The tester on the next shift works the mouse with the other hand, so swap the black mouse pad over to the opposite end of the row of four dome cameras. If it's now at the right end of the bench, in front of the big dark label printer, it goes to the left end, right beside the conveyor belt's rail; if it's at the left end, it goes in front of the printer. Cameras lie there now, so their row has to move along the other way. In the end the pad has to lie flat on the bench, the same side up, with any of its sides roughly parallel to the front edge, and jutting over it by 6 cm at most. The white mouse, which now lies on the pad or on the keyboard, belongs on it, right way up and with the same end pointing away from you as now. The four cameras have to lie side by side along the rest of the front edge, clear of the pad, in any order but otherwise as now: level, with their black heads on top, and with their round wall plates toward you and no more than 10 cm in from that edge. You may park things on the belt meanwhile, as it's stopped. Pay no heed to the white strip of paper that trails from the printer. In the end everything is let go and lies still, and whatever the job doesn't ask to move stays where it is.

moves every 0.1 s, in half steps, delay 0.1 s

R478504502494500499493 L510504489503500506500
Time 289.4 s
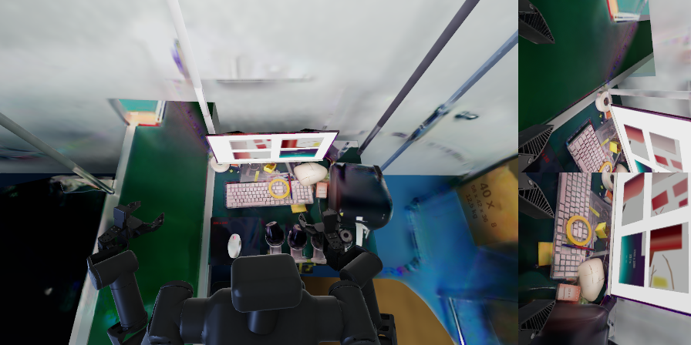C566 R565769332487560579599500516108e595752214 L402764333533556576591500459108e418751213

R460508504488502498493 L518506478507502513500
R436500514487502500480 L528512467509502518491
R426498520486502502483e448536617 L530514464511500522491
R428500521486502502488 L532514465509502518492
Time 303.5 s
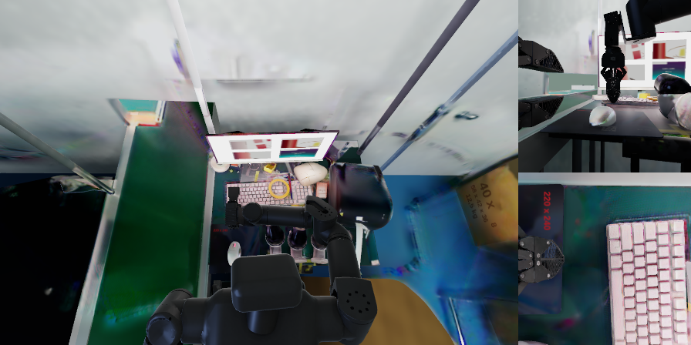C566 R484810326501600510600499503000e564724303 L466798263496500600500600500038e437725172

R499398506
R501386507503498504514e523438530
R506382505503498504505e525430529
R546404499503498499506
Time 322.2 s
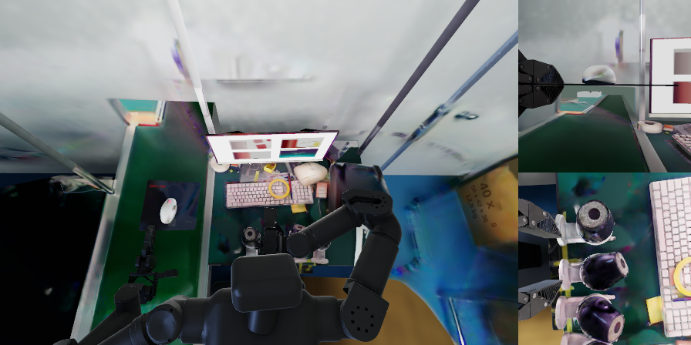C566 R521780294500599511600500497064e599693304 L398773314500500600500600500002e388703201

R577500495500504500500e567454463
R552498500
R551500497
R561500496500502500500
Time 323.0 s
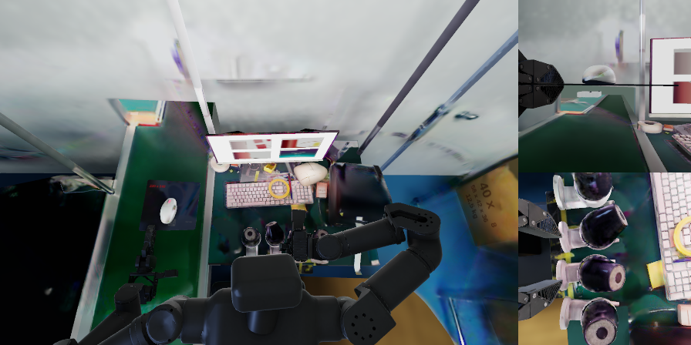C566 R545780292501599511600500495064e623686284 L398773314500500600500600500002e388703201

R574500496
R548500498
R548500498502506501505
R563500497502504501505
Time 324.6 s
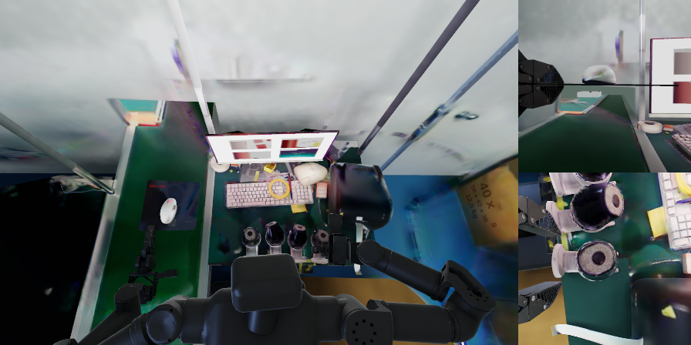C566 R576788291501599511600500490068e640694242 L398773314500500600500600500002e388703201

R499516497
R500516496
R499512497
R499506497
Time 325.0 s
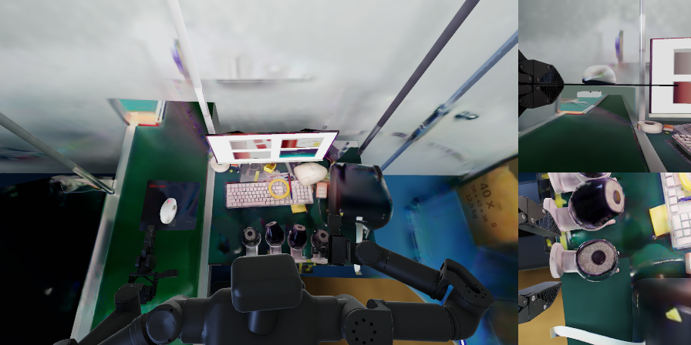C566 R576791291501599511599500490068e640693243 L398773314500500600500600500002e388703201

hold
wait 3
R502524501
R503546504
R503564499
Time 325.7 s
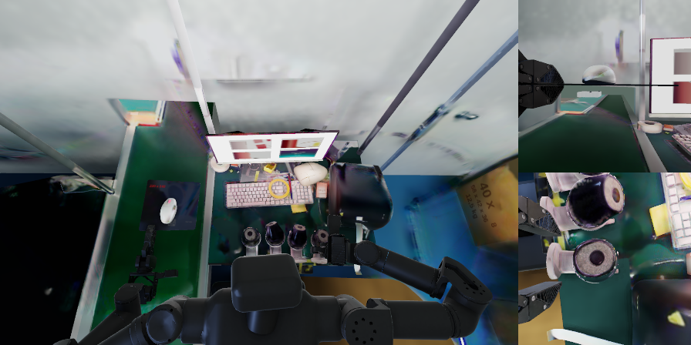C566 R576795292501599511599500490068e639693247 L398773314500500600500600500002e388703201

R502572496
R503566495
R504566493
R501570494
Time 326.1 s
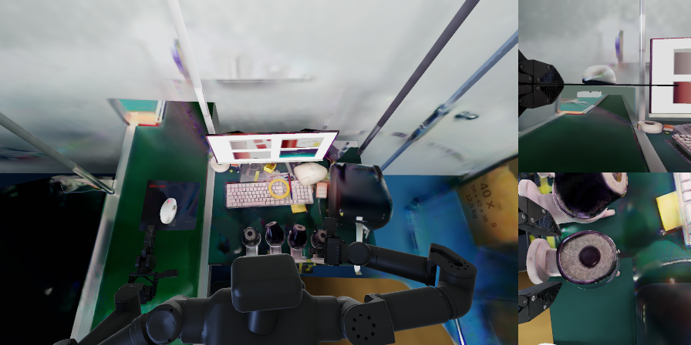C566 R576808293501599512599501490068e637693257 L398773314500500600500600500002e388703201

R503546490
R503534490e493518514
R499536497e492520516
R498526499500502500460
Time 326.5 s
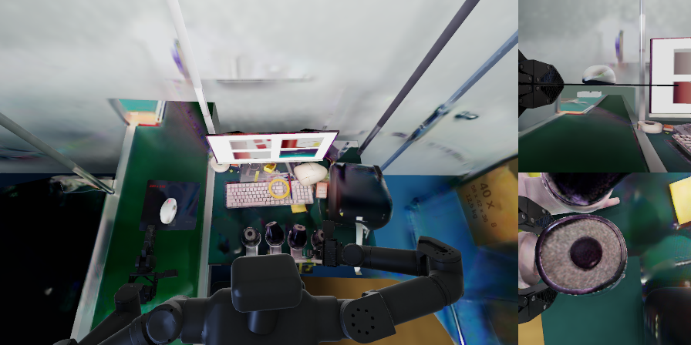C566 R577818292501599510599500490068e635695263 L398773314500500600500600500002e388703201

R499508497500502500460
R499500502500500500460
R499498502500500500460
R500498504500500500460
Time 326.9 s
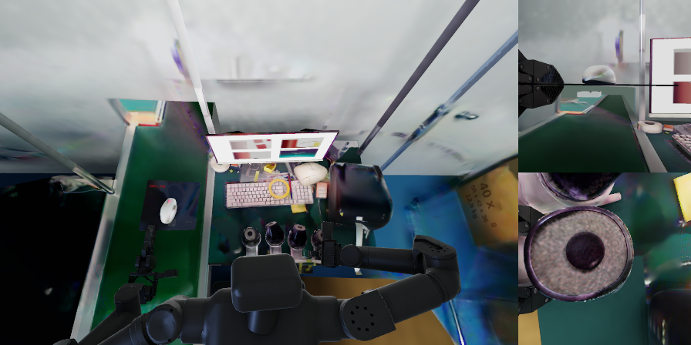C566 R577819291501599510599500489055e635697264 L398773314500500600500600500002e388703201

R500498504500500500460
R504480502
R508460502
R507448504
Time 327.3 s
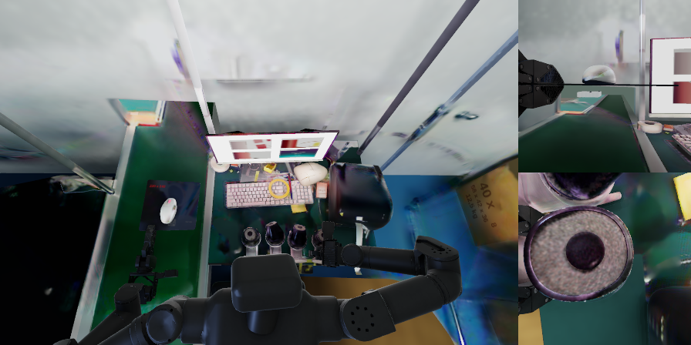C566 R578817291502600509599499490055e635696262 L398773314500500600500600500002e388703201

R505446507
R501466507
R498486508
R498496504
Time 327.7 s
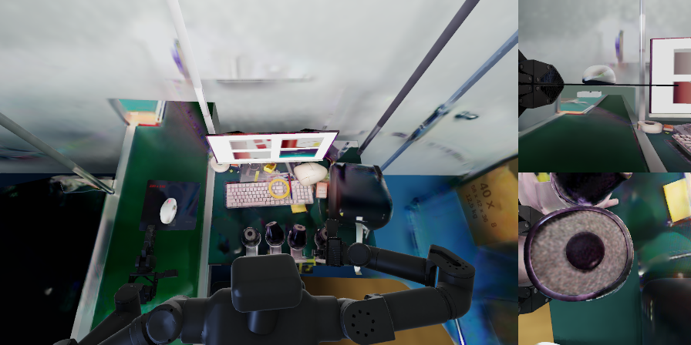C566 R579809291502600510599499489055e638694254 L398773314500500600500600500002e388703201

R498498504
R496498503
R496498503
R499498502
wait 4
R500476500
R500454500
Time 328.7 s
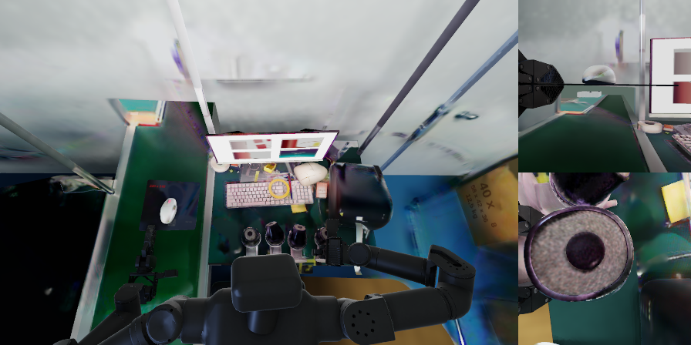C566 R579808291501600510599500489055e638694253 L398773314500500600500600500002e388703201

R497422505
R499400506
R479394514
R462398516
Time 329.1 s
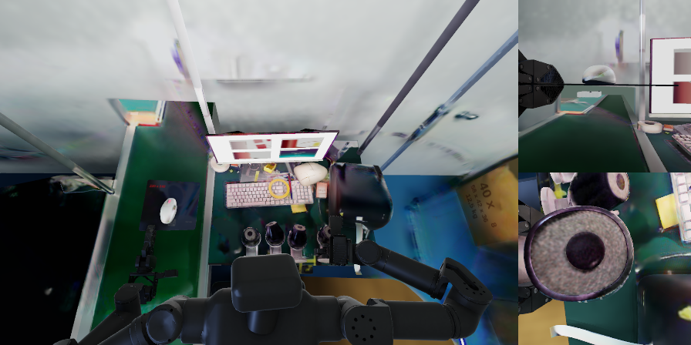C566 R578792290502600508599499489055e640693244 L398773314500500600500600500002e388703201

R442434512
R431470511504496500490
R428488501
R456496493
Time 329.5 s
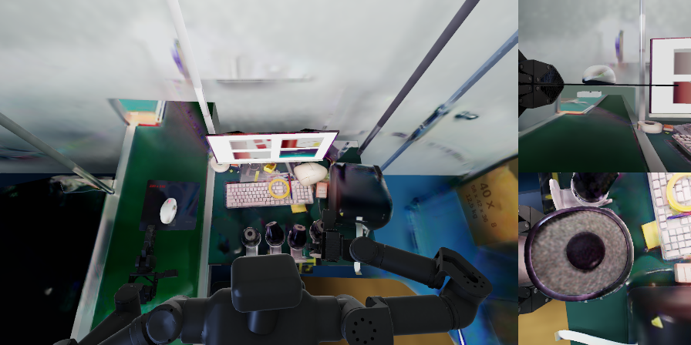C566 R565780293501599511599500489055e638690254 L398773314500500600500600500002e388703201

R456500493e482504561
R440502498498498499490e467508584
R420502497
R451504495
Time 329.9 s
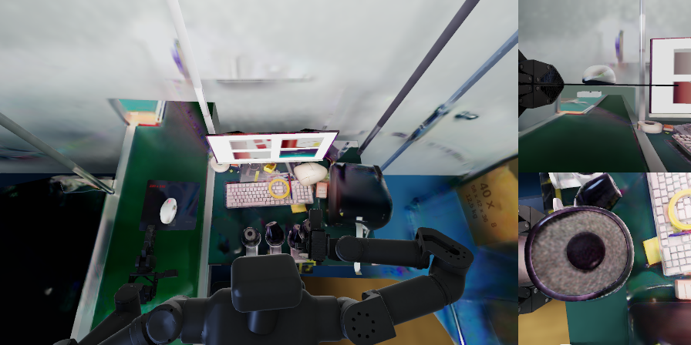C566 R553780293501599511600500490055e632690270 L398773314500500600500600500002e388703201

R453502496
R440502498500498500490
R424502499
R452502497
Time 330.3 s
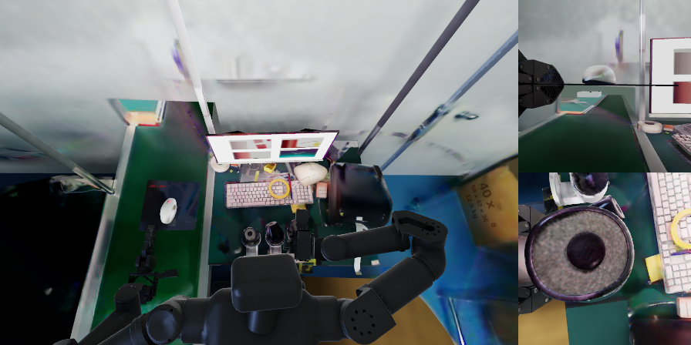C566 R544780293501599511600500491055e624691284 L398773314500500600500600500002e388703201

R453502500
R440502503500498500490e428498564
R423502500e411496571
R453500503
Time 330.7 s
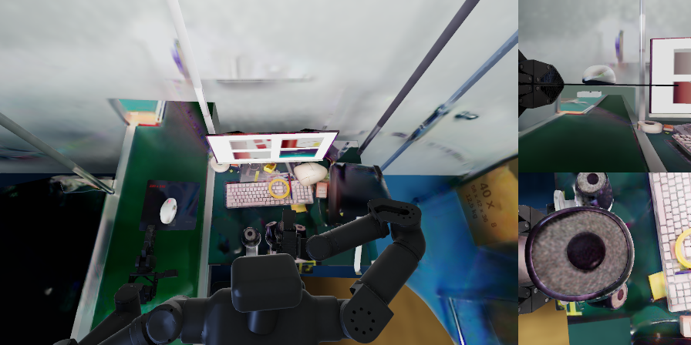C566 R530780292501599510600500493055e610693297 L398773314500500600500600500002e388703201

R453500505
R439502504498498499490
R422500502e409496545
R452500502e437484530
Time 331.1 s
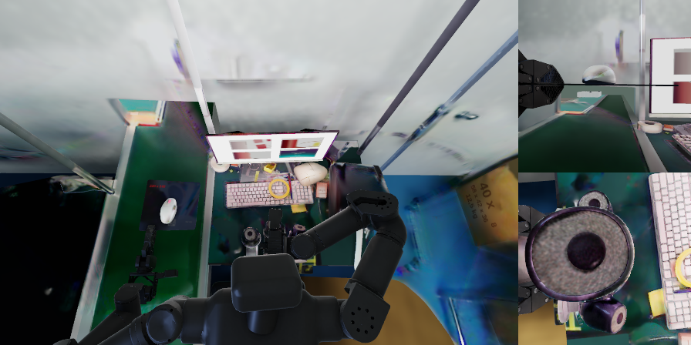C566 R519780292501600509600499494055e596693305 L398773314500500600500600500002e388703201

R452498506
R440502507503498499490
R421500504
R452502502
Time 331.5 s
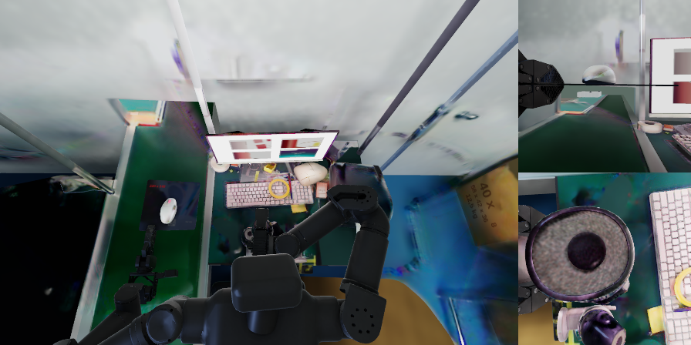C566 R507780294501599511600499496055e583693310 L398773314500500600500600500002e388703201

R452500502
R438502502
R422500502499498502490
R450500501
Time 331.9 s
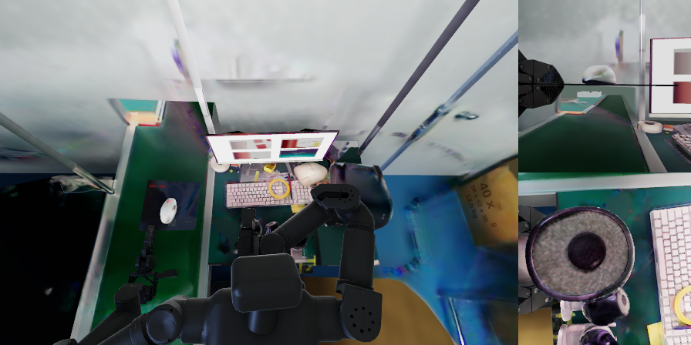C566 R496780294501599511600500496055e571695312 L398773314500500600500600500002e388703201

R452502502
R438504502500498500490
R423504500
R453504500e460522495
